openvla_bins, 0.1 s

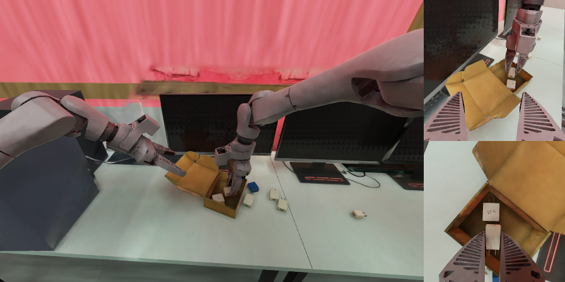R 78 202 710, -14 85 51, -25 -53 81, 31. L -128 81 633, 63 43 65, 46 48 -75, 119. Base. Camera 607, 1 -84 -54

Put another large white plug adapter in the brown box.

128 132 130 128 128 128 0 128 128 128 128 128 128 252 128 128 128
